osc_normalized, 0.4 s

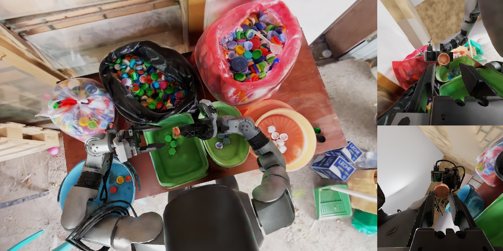R 226 16 233, 5 92 39, 44 32 -84, 23. L 227 76 244, -15 -99 -2, -89 14 -44, 44. Camera 160 7 724, 16 -4 -99, -25 -97 0

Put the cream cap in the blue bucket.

[-0.003, 0.000, -0.002, -0.002, 0.008, 0.000, 0.60, -0.001, 0.003, 0.011, -0.008, -0.002, 0.003, -0.09]
